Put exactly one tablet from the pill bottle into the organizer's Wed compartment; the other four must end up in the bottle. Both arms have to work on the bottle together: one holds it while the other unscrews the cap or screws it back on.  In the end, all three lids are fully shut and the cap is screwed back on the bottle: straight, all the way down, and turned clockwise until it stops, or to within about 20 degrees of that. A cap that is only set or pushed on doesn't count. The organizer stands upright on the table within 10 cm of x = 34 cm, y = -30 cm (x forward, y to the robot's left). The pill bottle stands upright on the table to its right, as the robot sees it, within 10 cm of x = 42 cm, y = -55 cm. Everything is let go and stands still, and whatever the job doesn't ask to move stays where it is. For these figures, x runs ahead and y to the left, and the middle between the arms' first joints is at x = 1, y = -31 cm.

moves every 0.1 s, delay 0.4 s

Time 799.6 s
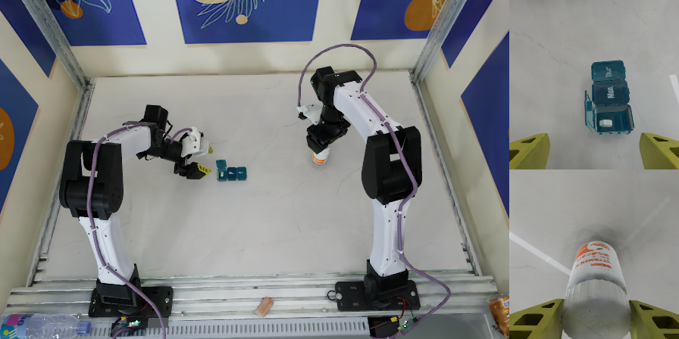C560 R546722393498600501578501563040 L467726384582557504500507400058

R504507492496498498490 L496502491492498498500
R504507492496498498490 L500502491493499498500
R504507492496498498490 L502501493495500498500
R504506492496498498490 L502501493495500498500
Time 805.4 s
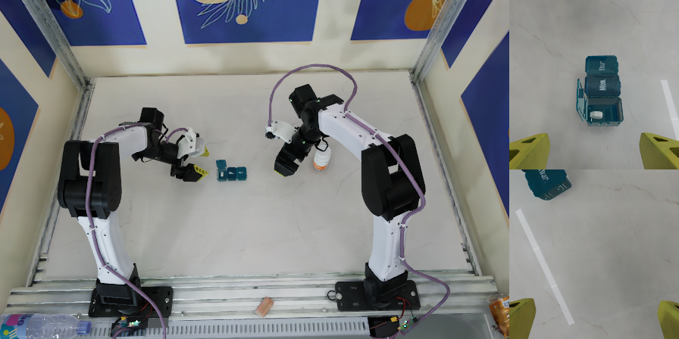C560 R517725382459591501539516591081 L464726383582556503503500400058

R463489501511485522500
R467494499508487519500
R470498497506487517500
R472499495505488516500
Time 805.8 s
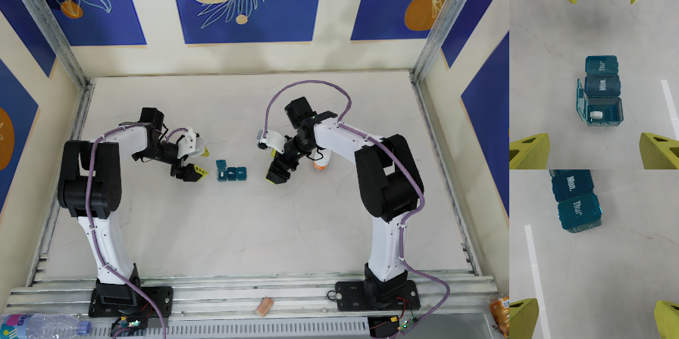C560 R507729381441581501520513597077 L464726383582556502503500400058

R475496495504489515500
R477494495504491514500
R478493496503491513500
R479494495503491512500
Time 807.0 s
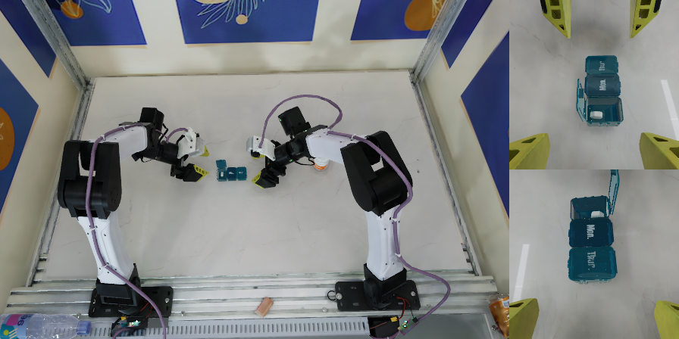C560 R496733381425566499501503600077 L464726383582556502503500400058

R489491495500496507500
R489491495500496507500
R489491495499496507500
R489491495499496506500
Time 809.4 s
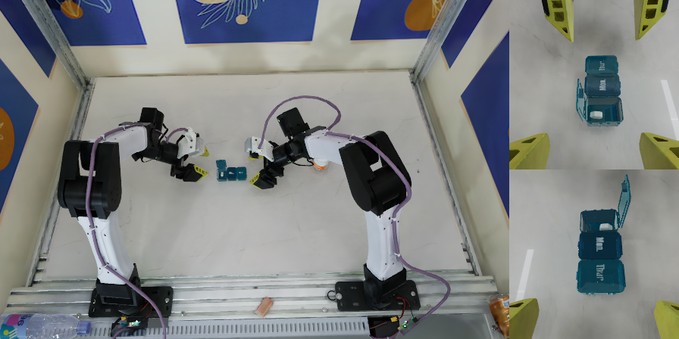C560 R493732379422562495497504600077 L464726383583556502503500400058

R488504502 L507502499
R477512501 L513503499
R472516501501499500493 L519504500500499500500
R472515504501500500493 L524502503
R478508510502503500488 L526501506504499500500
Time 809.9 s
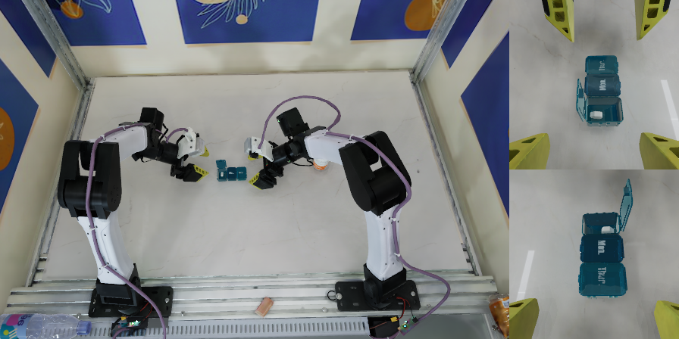C560 R493732379421562495496504600077 L464726382582556502503499400058

R482503514503504501491 L525500509505498500500
R488499514503505500495 L517498511506498501500
R493498514503505499500 L510496512507498501500
R497496514502505499493 L504496512507498501500
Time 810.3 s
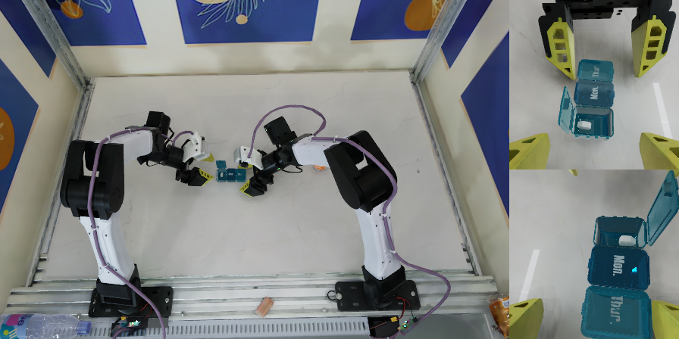C560 R485739376422561489491506599069 L469729379583556499504493400058

R498497513502505499493 L502496511507499501500
R499497513502505498486 L502496509507499502500
R499497512502504498486 L502496509507499502500
R499498512502504498486 L502496509507499502500
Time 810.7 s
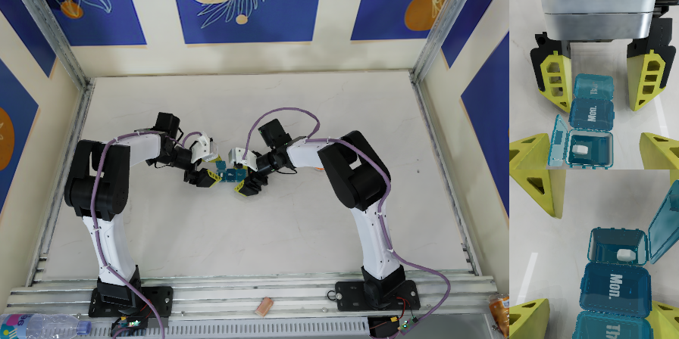C560 R482740376421560490491505599061 L473729379583556499505492400058

R499498511502504498486 L502496509507500502500
R500499511501504498486 L502495509507500501500
R500499511501504498486 L502495509507500501500
R500499510501504498493 L502495509507500501500
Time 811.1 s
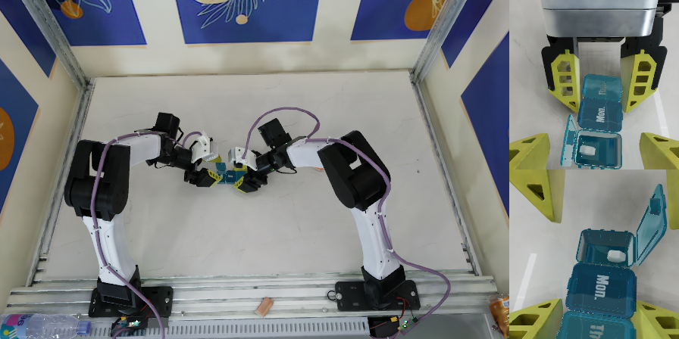C560 R482740376420560490491504600043 L473730380583556500505492400058

R500499510501504498493 L502495509507500501500
R503500510501504498493 L503492501507500501500
R506501510501504498490 L503489493507500501500
R506501510501504498490 L503488485506500501500
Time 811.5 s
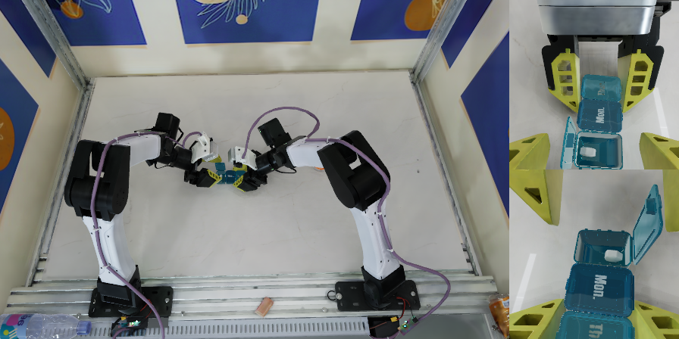C560 R481740377420560491491504600040 L473730380583556500505492400058

R506501510501504498490 L504483485506500501500
R505501509501504498490 L505482492507500500500
R505501509501504498490 L504486494507500500500
R504501508501504498490 L503490495506500500500
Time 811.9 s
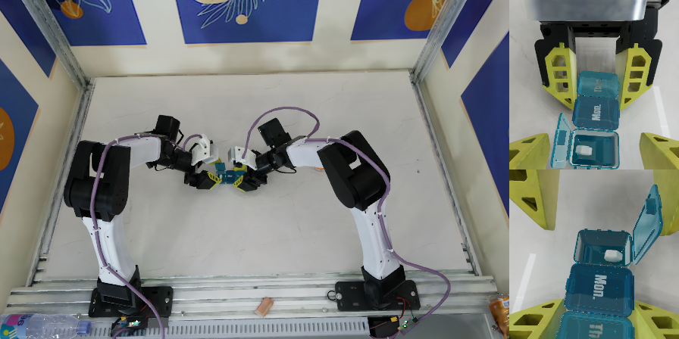C560 R481739377420560491491504600040 L473731377583556500506492400058

R504501508501504498490 L503490494505500500500
R504501508501504498490 L503489497506500500500
R504501508501504498490 L503490498506500500500
R504501508501504498490 L503492498506499500500
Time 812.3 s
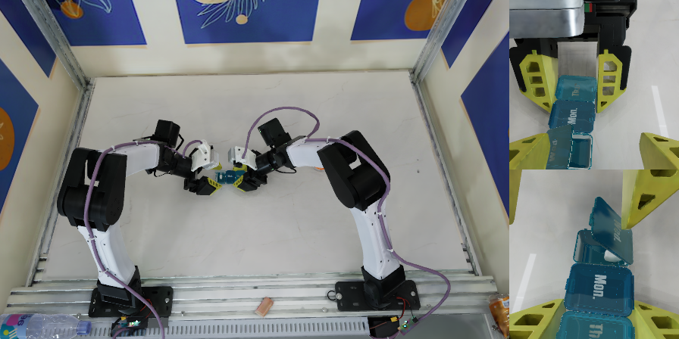C560 R481739377420560491491504600040 L474729373583556501505493400058

R504501507501503498490 L503493498506499500500
R504501506501503498490 L503492499506500500500
R504501506501503498490 L503492500505500501500
R504501506500503498490 L503492501504500501500
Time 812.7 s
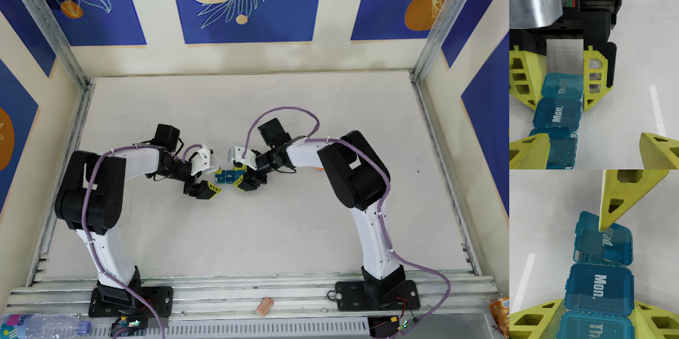C560 R481739377420560491491503600040 L474730370583556500505493400058

R504500506500503498490 L502492501504500501500
R504501505500503498490 L502492501504500501500
R504500505500503498490 L502492501504500501500
R504501505500503498490 L502492501504500501500
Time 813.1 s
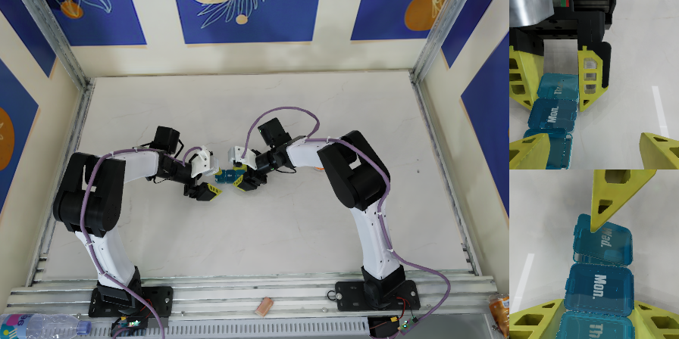C560 R481740377420560492492503600040 L474730370583556502506495400058

R504501505500503498490 L502492500504500501500
R504501505500503498490 L502492500504500501500
R504501505501502498490 L502493501503500500500
R504501505 L501494502503500500500
R504501504 L501494502503500500500
R504501504 L501494502503500500500
R504501504 L501494502503500500500
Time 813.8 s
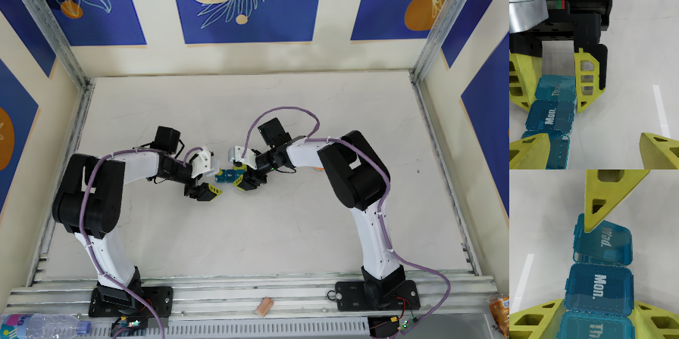C560 R481739377420560492492503600040 L474730369582557502505496400058

R504501504 L501494502503500500500
R503501503 L501494502
R503501503 L501495502
R502500501 L501497501
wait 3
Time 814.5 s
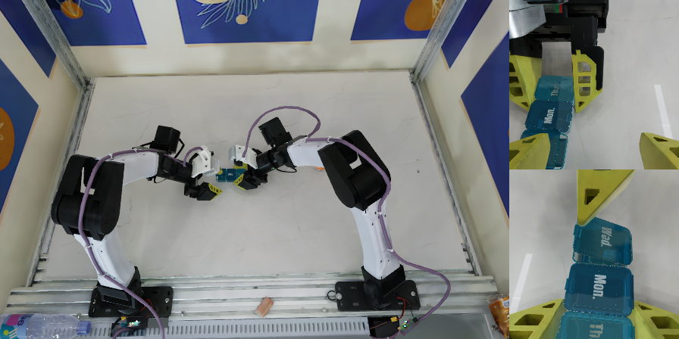C560 R482740378420560493493503600040 L474729369582557503505497400058

hold
hold
hold
hold
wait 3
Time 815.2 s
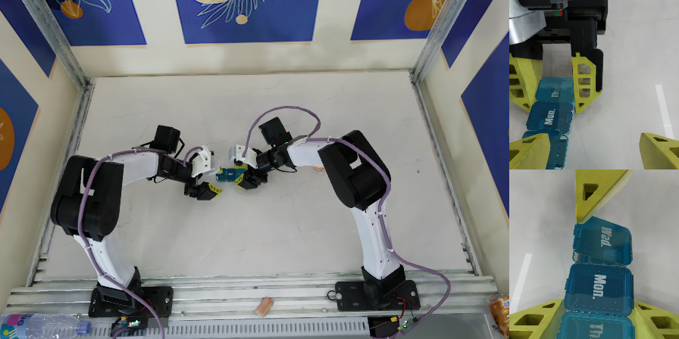C560 R482740379420560493493503600039 L474728369582557503505498400058

hold
L499507499
L498515497500502500500
L497521496
L496525496500504500500
L496531495499505500500
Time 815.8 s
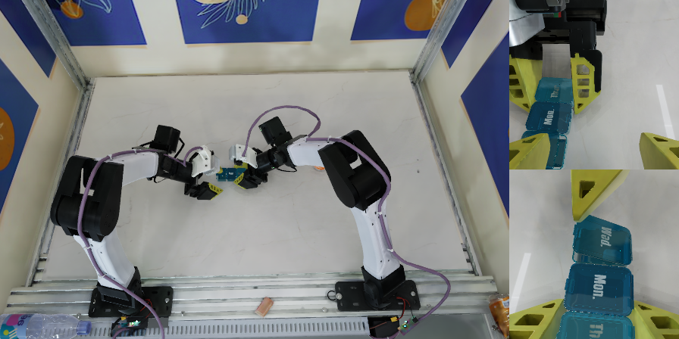C560 R482740379421561494494502600039 L474728370582556504505498400058

L495536494498505500500
L494536492496504501500
L493535491495503502500
L493526492495502502500
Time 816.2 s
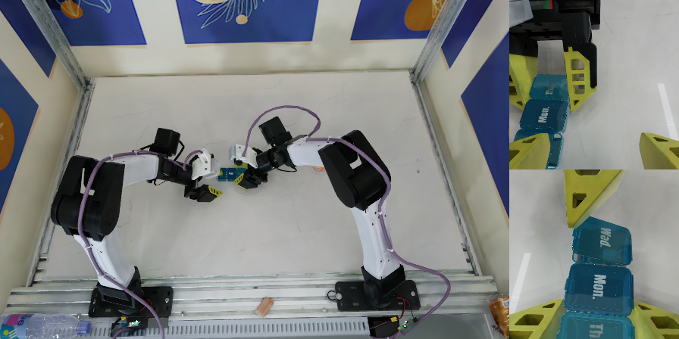C560 R482740379421561494494502600039 L474730369583556503503501400058

L493521494495501503500
L494508500493500503500
L495495505493499503500
L488486510493499503500
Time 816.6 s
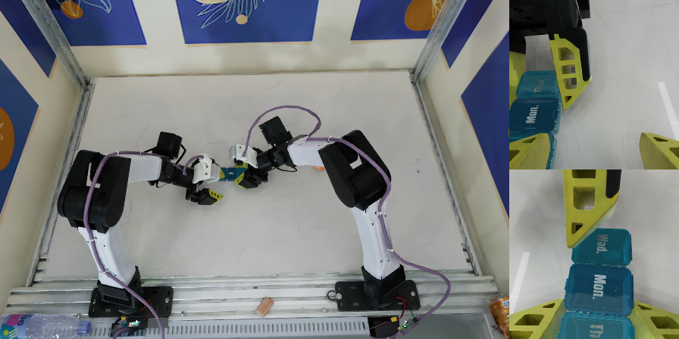C560 R482740379421561494494502600039 L475734368584554501499504400058

L480479513494499502500
L481486507495500502500
L485494500495500501500
L493500493494501501500
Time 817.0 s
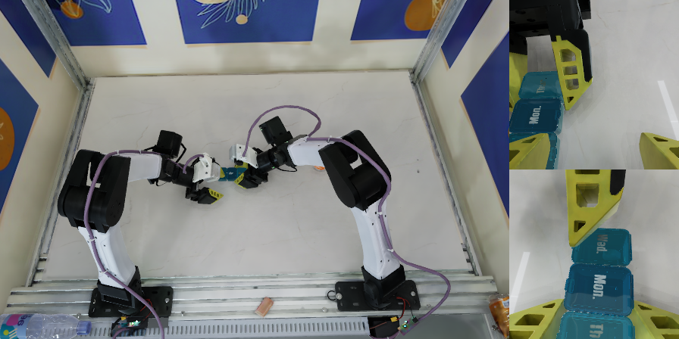C560 R482740379421561494494502600039 L475733369584555500498504400058

L496501494495501501500
L496500497496501500500
L496500498
L496499499
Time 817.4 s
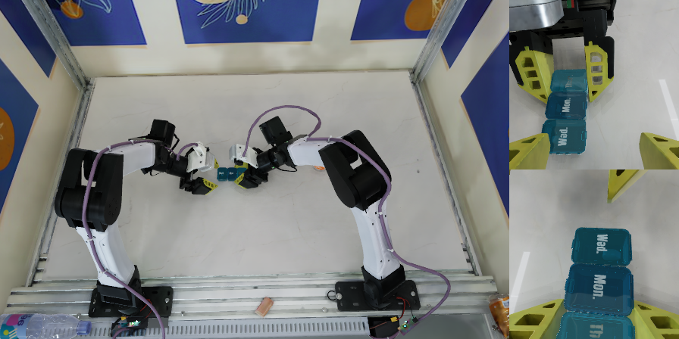C560 R482740379421561494494502600039 L471728373583556501499502400058

L496499500
L496499500
L497499500
L497499500
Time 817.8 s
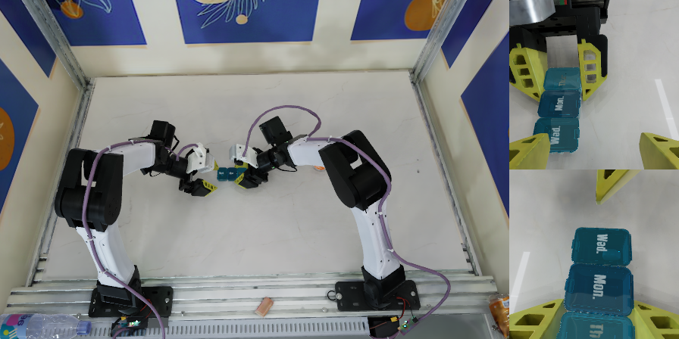C560 R482740379421561494494502600039 L471729372583556499499501400058

L497499500
L497499501
L497499501
L497499501
L497500501
L497500501
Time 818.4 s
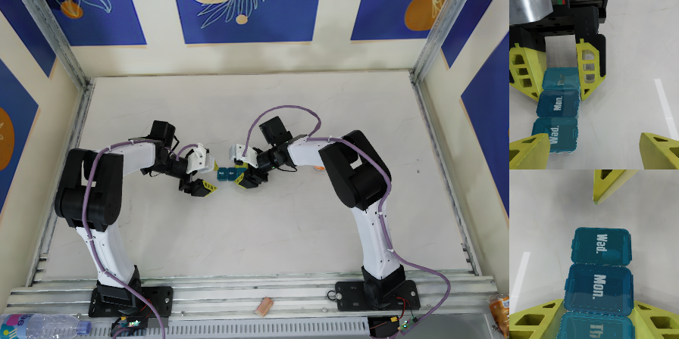C560 R482740379421561494494502600039 L471729372582557499499500400058

L497500501
L497500501
L497500501
L497500501
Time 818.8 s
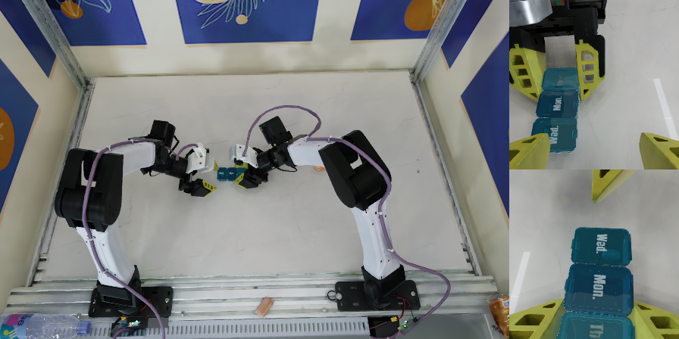C560 R482740379421561494494502600039 L471728372582557499498500400058

L497500501
L497500501
L498501500
L499502499
L500503499
L500503499
L501503499
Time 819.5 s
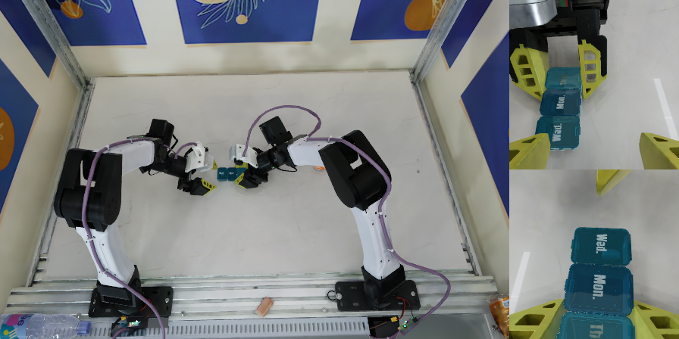C560 R482740379421561494494502600039 L470728372582557499499500400058

L500503499
R500501499499500500540 L500503499
R500501497499500500540 L500503499
R501495498499500500526 L496498499
R501489500 L492493499
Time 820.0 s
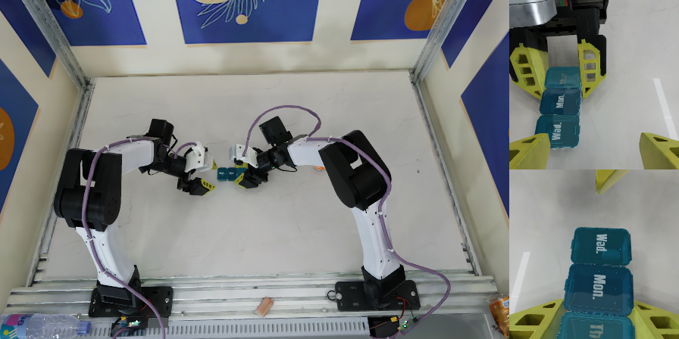C560 R482740379421561494494502600039 L470728372582557499498500400058

R505479501 L485482500499500499509
R507468501 L480473499499500499509
R510456504 L477466497499501499513
R512448507503499503500 L477461494499502499509
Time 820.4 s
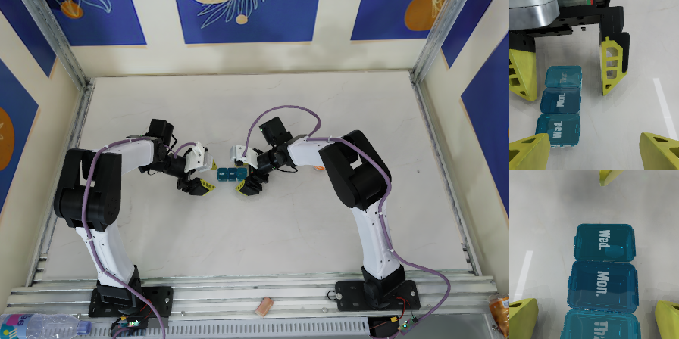C560 R483740378422562493495504600078 L469727372582557499498500400058

R511449509504499503500 L484466490499502498508
R508455507504498504500 L491473488499502498500
R506464504503497503500 L496482487498502498500
R505470502503496503500 L498485490
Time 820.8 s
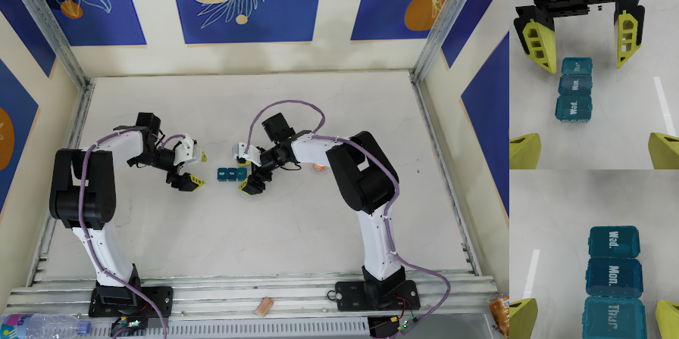C560 R486734377423564492496508600079 L462722375582558500500499400072

R503472503503496504500 L498485494
R500476503504497505500 L499487495
R499475504505497506500 L501489496
R497474504505496506500 L501490496
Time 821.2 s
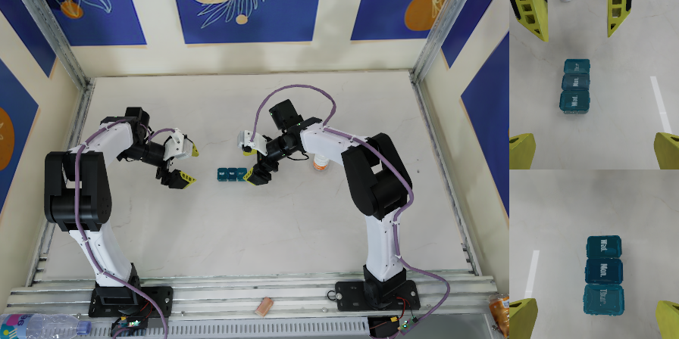C560 R490724378424565493498508600079 L458716374582558498499498400078

R498474505505496506500 L502490497
R498472506505497506500 L502490497
R498472505505497506500 L502490498
R497473505505497507500 L502490498
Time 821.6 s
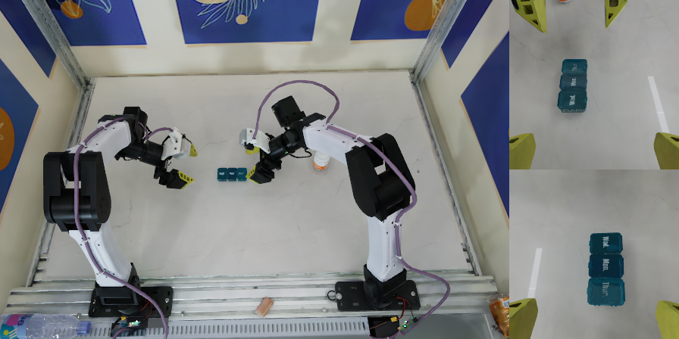C560 R492722378425566492498509600079 L457715373582558497499498400078

R496475505505496507500 L502490498
R495478505505496507500 L502490497
R494479505505496507500 L502490497
R494480505505496507500 L501491498
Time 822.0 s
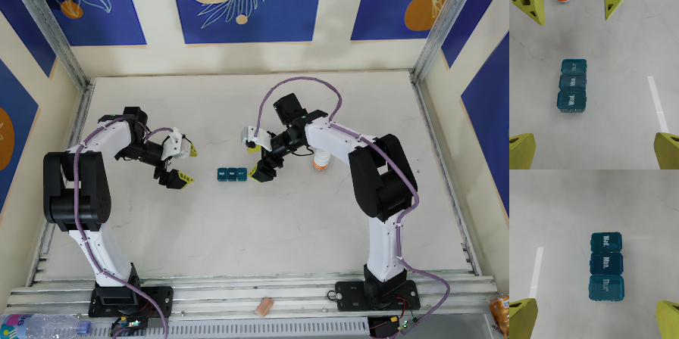C560 R493719378425566492498509600079 L457715373582558497499498400078

R494480505505497507500 L501492498
R494480505505497507500 L501493498
R494480505505497507500 L501493499
R494480505505497507500 L501493499
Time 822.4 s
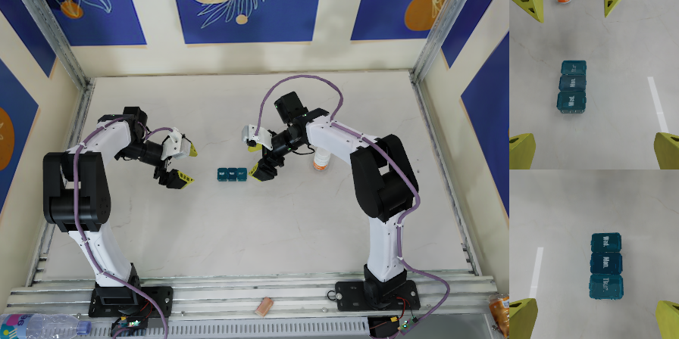C560 R494719378425566492498509600079 L457715373582557497499498400078

R494480505505497507500 L501493499
R493480505505497507500 L501493499
R494482505505497506500 L501493498
R495486504504498505500 L501493499
R497491503503498504500 L501495499
R497493503503498503500 L500497499
